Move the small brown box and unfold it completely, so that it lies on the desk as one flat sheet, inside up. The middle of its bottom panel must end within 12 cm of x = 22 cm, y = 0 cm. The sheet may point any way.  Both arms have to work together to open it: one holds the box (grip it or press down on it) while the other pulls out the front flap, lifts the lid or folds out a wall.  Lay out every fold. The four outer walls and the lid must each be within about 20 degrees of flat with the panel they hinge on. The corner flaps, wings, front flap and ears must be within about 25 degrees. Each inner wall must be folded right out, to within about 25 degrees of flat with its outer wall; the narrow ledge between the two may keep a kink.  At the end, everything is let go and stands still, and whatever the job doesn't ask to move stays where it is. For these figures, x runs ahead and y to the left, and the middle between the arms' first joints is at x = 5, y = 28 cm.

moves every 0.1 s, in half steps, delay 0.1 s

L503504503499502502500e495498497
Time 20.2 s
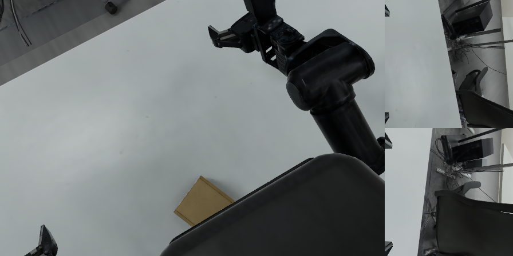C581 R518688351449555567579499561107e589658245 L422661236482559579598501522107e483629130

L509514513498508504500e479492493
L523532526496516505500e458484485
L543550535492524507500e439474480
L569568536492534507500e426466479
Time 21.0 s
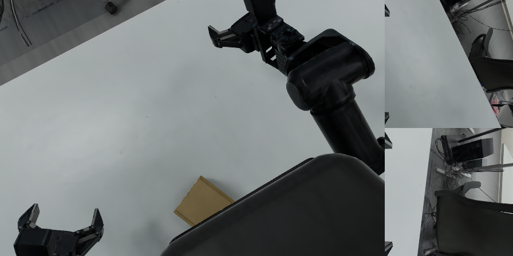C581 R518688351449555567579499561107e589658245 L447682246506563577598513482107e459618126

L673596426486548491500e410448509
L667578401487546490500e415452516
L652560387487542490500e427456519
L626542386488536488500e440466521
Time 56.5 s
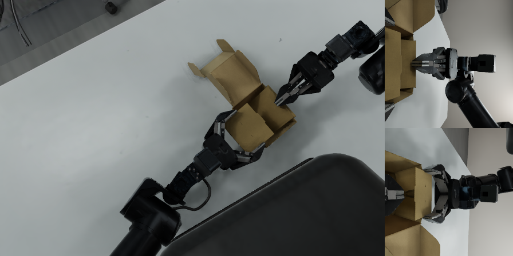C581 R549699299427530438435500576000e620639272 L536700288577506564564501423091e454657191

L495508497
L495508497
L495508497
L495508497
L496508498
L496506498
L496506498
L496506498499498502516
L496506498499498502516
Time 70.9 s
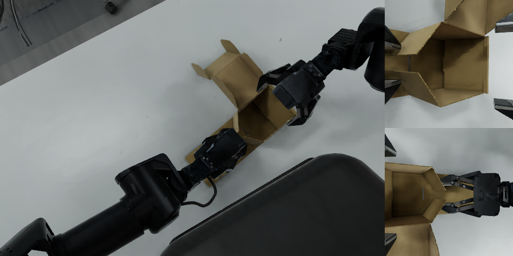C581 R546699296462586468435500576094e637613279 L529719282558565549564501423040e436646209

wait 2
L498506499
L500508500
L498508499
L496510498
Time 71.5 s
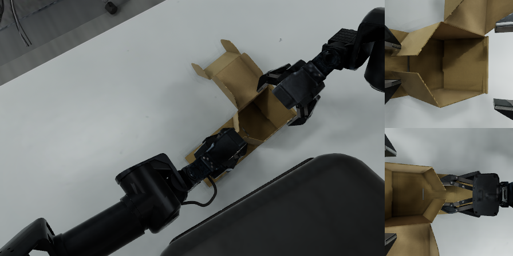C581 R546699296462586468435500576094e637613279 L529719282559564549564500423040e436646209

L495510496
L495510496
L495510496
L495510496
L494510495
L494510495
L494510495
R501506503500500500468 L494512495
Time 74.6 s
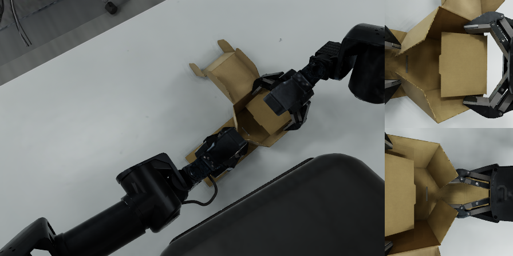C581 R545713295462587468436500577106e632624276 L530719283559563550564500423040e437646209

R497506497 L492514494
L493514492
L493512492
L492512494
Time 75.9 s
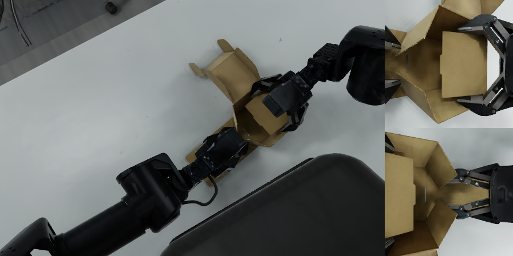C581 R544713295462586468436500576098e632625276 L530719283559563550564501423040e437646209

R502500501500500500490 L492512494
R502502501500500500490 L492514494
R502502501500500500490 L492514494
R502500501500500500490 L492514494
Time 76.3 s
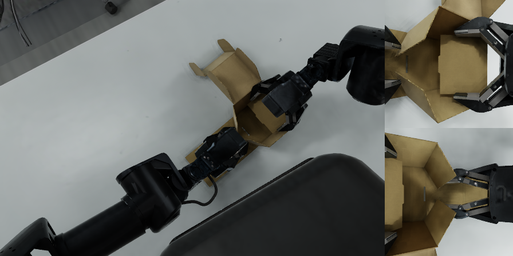C581 R544713295461586467435500576092e632625276 L530719283559563550564500423040e437646209

R502500501500500500495 L492512494
R502500501500500500495 L493512492
R502500501501500498495 L493512492
R502502501501500498505 L492512494
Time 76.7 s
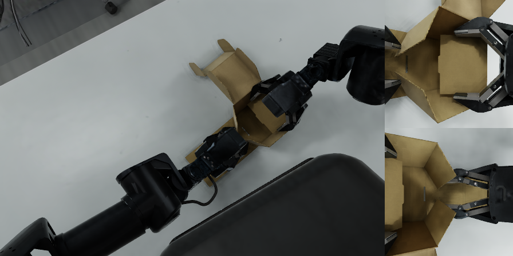C581 R544713295462586468436500576092e632625276 L530719283559563550564500423040e437646209

L492512494
L493512492
L493512492
L492512494
L492514494
L493514492
R497492497490500513500 L493514492
R493486492479500526500 L492514494
R497484497476500528500 L492512494
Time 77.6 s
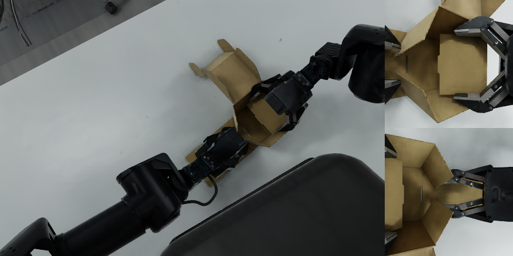C581 R544712294454580461435500576092e632625275 L530719283559563550564500423040e437646209

R496482498476500528500 L492512494
R500482500477500527500 L490512493
R503482503477502527500 L490512493
R506482507476502528500 L490512493
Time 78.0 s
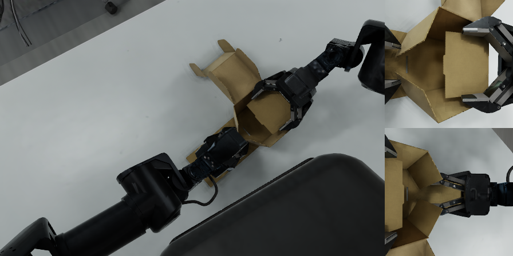C581 R543707293440561448435500576092e629629274 L530719283559563550564500423040e437646209

R508482510476500528500 L490512493
R510486516479500526500 L489512495
R508492515483502523500 L489514495
R505496513488502516500 L489514495
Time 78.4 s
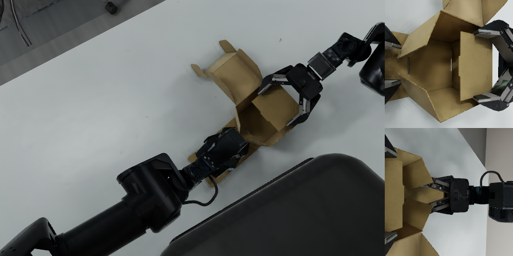C581 R546704295430538440435500576092e623636274 L530719283560563550564500423040e437646209

R504500511491502509500 L489514495
R504500511491502509500 L489514495
R504498511492502512500 L490514493
R506498511493502510500 L490514493
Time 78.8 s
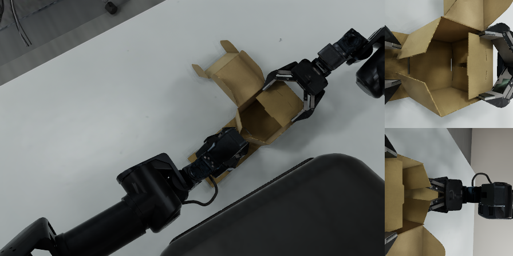C581 R548704297428530438435500576092e618639274 L530719283560563550564500423040e437646209

R502498510494502508500 L489514495
R499498506 L489514495
R497500505 L490514493
R497500503 L490514493
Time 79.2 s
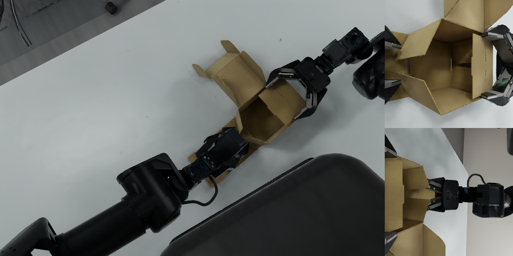C581 R549703298427526437435500576092e615642274 L530719283560563550564500423040e437646209

R497500503 L490514493
R497500503 L490516493
R497500503 L490516493
R497500503 L490514493
R497500503 L490514493
R500492504495502506490 L490514493
R502484505490502511490 L490514493
R503480508491502514490 L490512493
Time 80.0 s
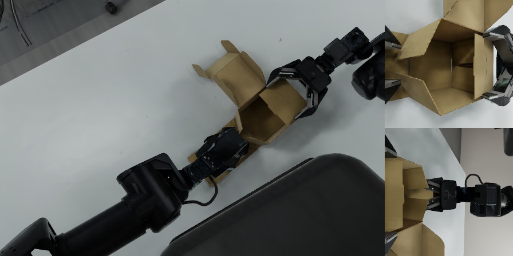C581 R550702298426521437435501576092e614642274 L530719283560563550564500423040e437646209

R503480508491500514490 L490512493
R500488504494500508516e494498513 L490512493
R497494503499500502516e501492512 L489512495
R499498502502500501513 L489514495
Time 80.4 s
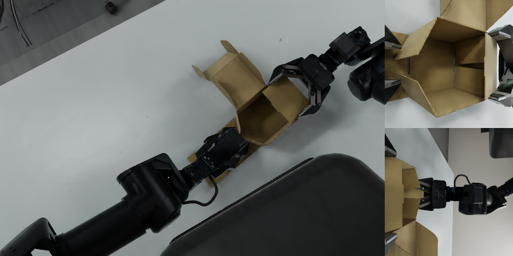C581 R550700298425514436435501576102e612643275 L530719283559563550564500423040e437646209

R497496503 L490514493
R497496503 L490512493
R496494505 L489512495
R497496503 L489514495
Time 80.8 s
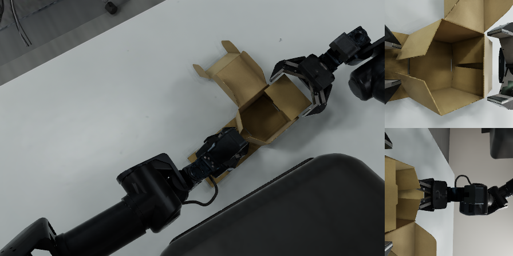C581 R550700299425514436435500576107e617640276 L530719283559563550564500423040e437646209

R499464502510500489500 L490514493
R499430502519500478500 L490512493
R509442491524496472460 L489512495
R500472480523496469460 L489514495
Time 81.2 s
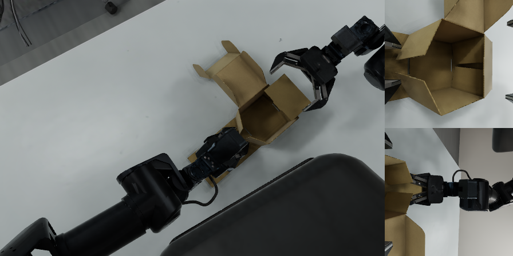C581 R549691300426531440437499578099e626629277 L530719283559563550564500423040e437646209

R495482478523496469460 L490514493
R493478481525496470460 L490512493
R492478483525496470460 L489512495
R491478482525496470460 L489514495
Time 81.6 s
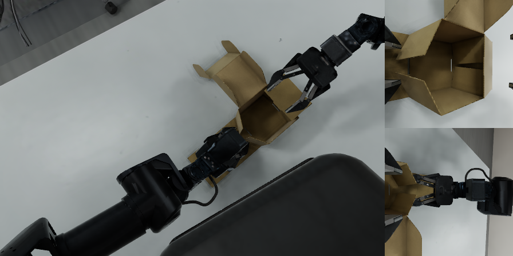C581 R546687297436556448437499578039e636611282 L530719283559563550564500423040e437646209

R492494483522498473462 L490514493
R495508487521496474475 L490512493
R493514486521498474491 L489512495
R490512489521498474500 L489514495
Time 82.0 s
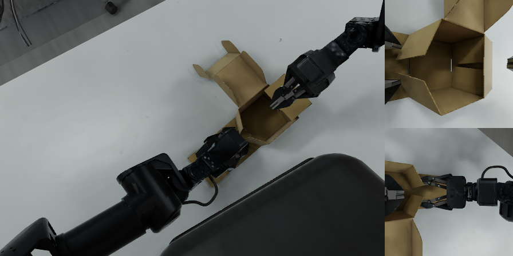C581 R545689296450576459437500577000e637602286 L530719283559563550564500423040e437646209

R488512488520498476500 L490514493
R484512488521500479500 L490512493
R487504490511498490500 L489512495
R489496490 L489514495
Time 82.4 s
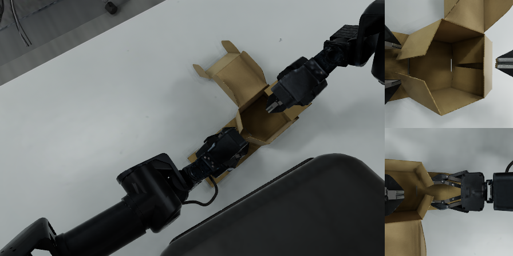C581 R543691294462587469436499577000e637604286 L530719283559563550564500423040e437646209

L490514493
L490514493
L489512495
L489512495
L490514493
L490514493
R511530501503500495500 L489514495
R519560502504500491500 L490514493
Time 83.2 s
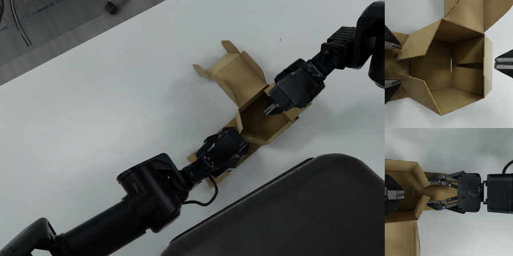C581 R544693295463588470435499576000e636606285 L530719283559563550564500423040e437646209

R517556501 L490512493
R511538505 L489512495
R524518520 L489514495
R535504529 L490514493
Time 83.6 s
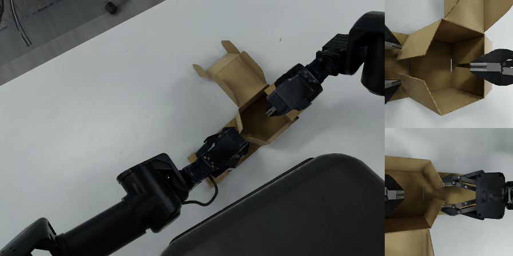C581 R547702295465589470435500576000e636609284 L530719283559563550564500423040e437646209

R544500538 L489512495
R544502538 L489512495
R543508535 L490514493
R540512536 L490514493
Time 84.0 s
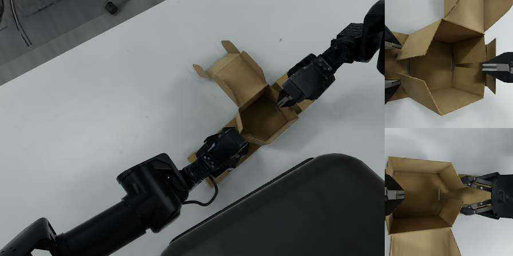C581 R555702302465589470435500576000e637605285 L530719283559563550564500423040e437646209

R538516533 L489512495
R538520533 L489512495
R543508535 L490514493
R548494540 L490514493
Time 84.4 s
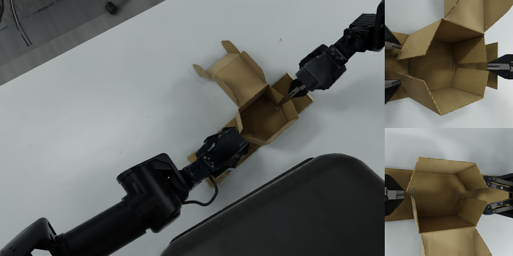C581 R563705308465589470435500576000e637603285 L530719283559563550564500423040e437646209

R550494545 L489512495
R548502544 L489512495
R545510541 L490514493
R542514542 L490514493
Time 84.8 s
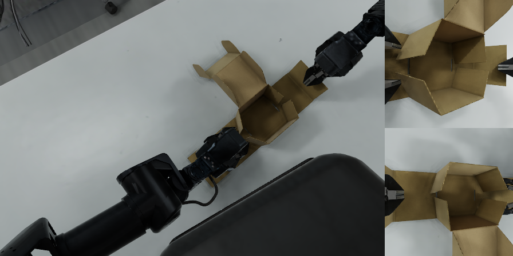C581 R573705316466589470435501576000e637603286 L530719283559563550564500423040e437646209

R535524534495502506500 L489512495
R527530528490502513500 L490512493
R520538527488502516500 L490514493
R517540525487502518500 L489514495
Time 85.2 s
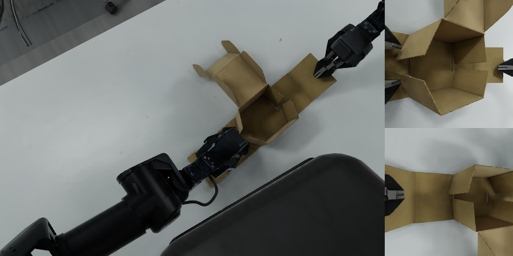C581 R580711321460584463434502575000e633614285 L530719283559563550564500423040e437646209

R510540522489504519500 L489512495
R502536519490506517500 L490512493
R496528514492504512500 L490514493
R490522511494504508500 L489514495
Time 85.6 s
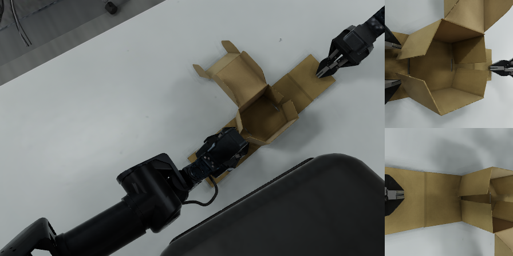C581 R582719323451576457435501576000e623628285 L530719283559563550564500423040e437646209

R491510509497502505500 L489514495
R493504506 L490514493
R495502502 L490512493
L489512495
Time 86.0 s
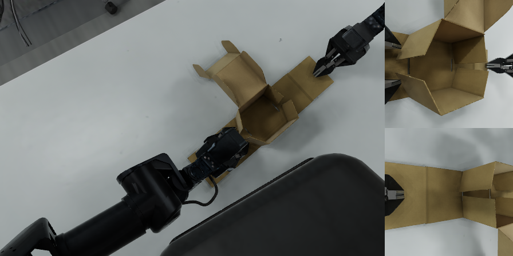C581 R581720324449574457435500576000e619630286 L530719283559563550564500423040e437646209

L489514495
L490514493
L490512493
L489512495
R489470490 L489512495
R478440481503500499500 L490512493
R482424472504496495500 L490512493
R487426465503494495500 L489512495
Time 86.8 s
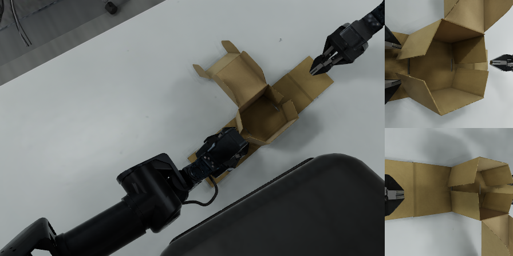C581 R576711322449576459436499577000e628620285 L530719283559563550564500423040e437646209

R477438463502518492500 L489514495
R470450460501542487500 L490514493
R475458444499546484500 L490514493
R478462439499544484500 L489514495
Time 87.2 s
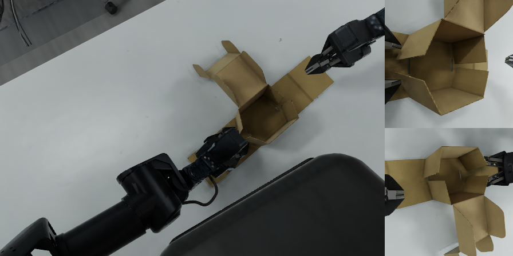C581 R568699318443579477460498592000e637595287 L530719283559563550564500423040e437646209

R478464439499544482500 L489514495
R474462442497544483500 L490514493
R467456447500546487500 L490514493
R461454455501546487500 L490514493
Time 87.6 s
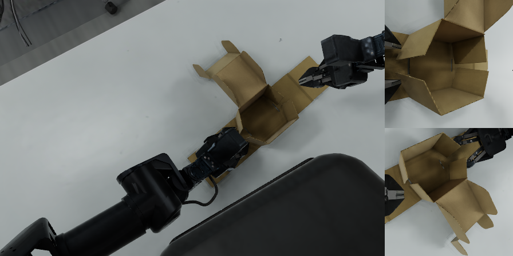C581 R562692309447585499497500600000e633574293 L530719283559563550564500423040e437646209

R465478453498546490500 L489514495
R467502456497548492500 L489514495
R466512454494550495500 L490514493
R464512455493550497500 L490514493
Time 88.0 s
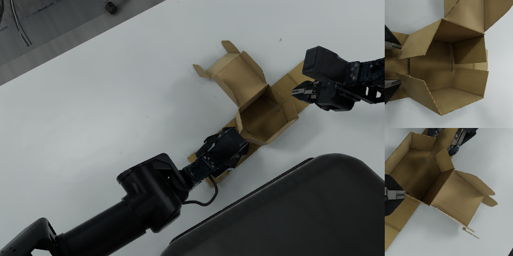C581 R557691301457589516534500594000e634577292 L530719283559563550564500423040e437646209

R464514455494550495500 L490512493
R461516455494550495500 L490512493
R459514455493550497500 L489512495
R461514455495552497500 L489512495
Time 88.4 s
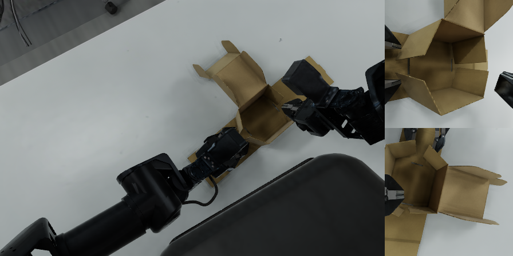C581 R553695293472592527567498574000e638597285 L530719283559563550564500423040e437646209

R477528465494530499500 L490514493
R491542472493508501500 L490514493
R510550487495500497500 L489512495
R510550483495500497500 L490512493
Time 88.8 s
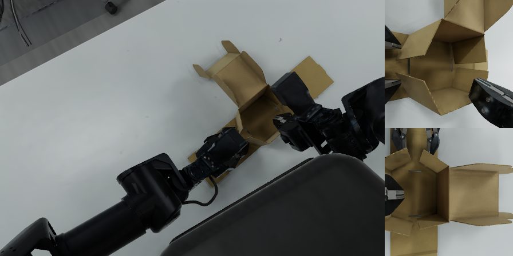C581 R550702288477593527576500565000e638611278 L530719283559563550564500423040e437646209

R526536468 L490514493
R539524450 L489514495
R543528445 L489514495
R538534451 L490514493
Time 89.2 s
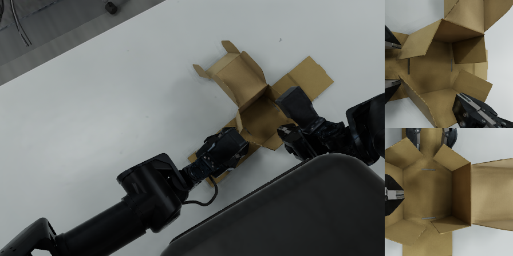C581 R556708282477593528576500565000e639612275 L530719283559563550564500423040e437646209

R528542462 L490514493
R522544471 L489514495
R512540484499500502500 L489512495
R503534493505500504500 L490512493
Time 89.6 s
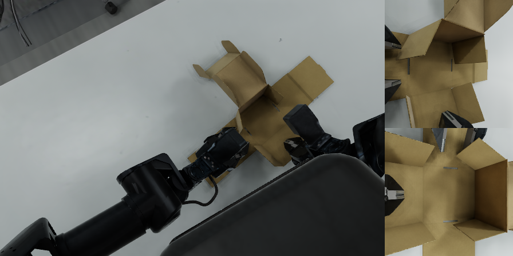C581 R560716276477593527576500565000e640613271 L530719283559563550564500423040e437646209

R501520498503500503540e502514477 L490514493
R501508494497502501540 L489514495
R501500503500502500540 L489512495
R502500501500500500540 L490512493
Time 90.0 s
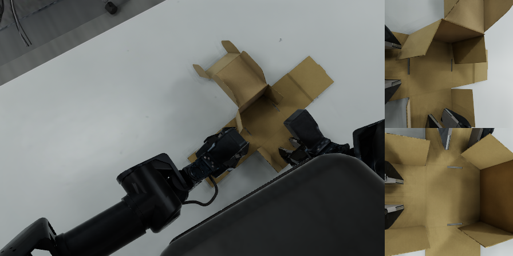C581 R560719276475593529576500565040e641615268 L530719283559563550564500423040e437646209

R501500503500500500540 L490512493
R501498503500500500540 L489512495
R501498503500500500538 L489514495
R500500500500500500525 L490514493
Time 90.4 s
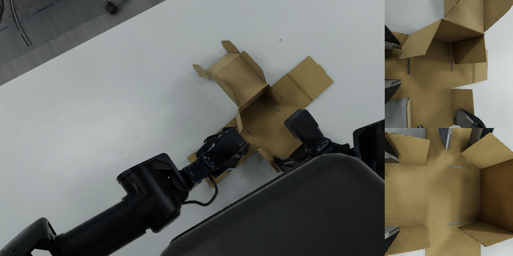C581 R560719276476593529576500565094e641615268 L530719283559563550564500423040e437646209

R498500499500500500512 L490514493
L489514495
L489514495
L490514493
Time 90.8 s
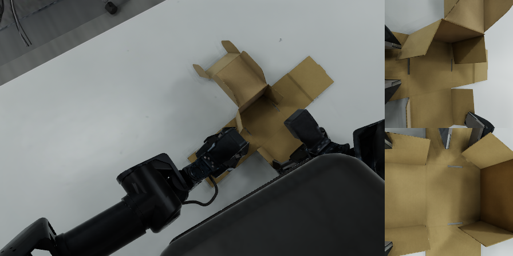C581 R560719276476593529576500565107e640616268 L530719283559563550564500423040e437646209

L490514493
R496512505 L489514495
R494524508 L490514493
R491530509 L490514493
R491530509 L490514493
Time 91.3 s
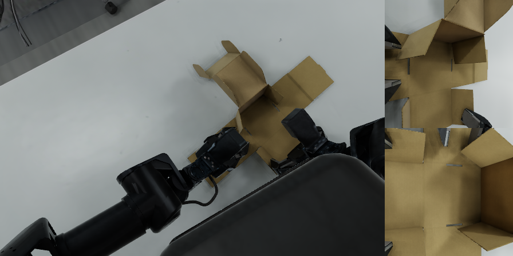C581 R559723277476593529576500565107e640618267 L530719283559563550564500423040e437646209

R495526506 L490514493
R498522504 L490514493
R501514498 L489514495
R501506498 L490514493
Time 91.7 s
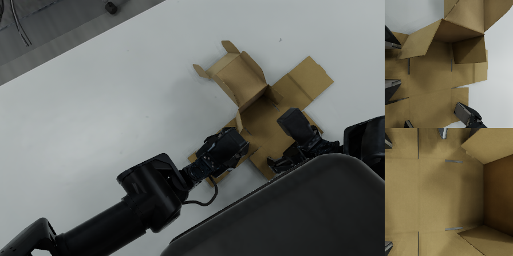C581 R559727278476593529576500565107e638622265 L530719283559563550564500423040e437646209

L490514493
L490514493
L489514495
L490514493
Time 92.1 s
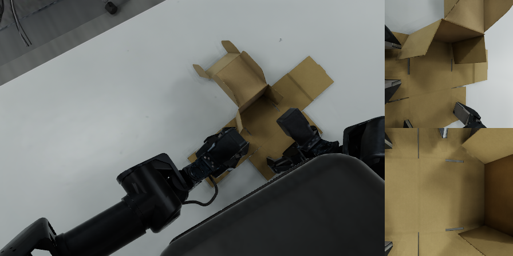C581 R559727278476593529576500565107e638622265 L530719283559563550564500423040e437646209

L490514493
L490514493
L490514493
L490514493
R489464510503500503500 L490514493
R478426523506498505500 L490514493
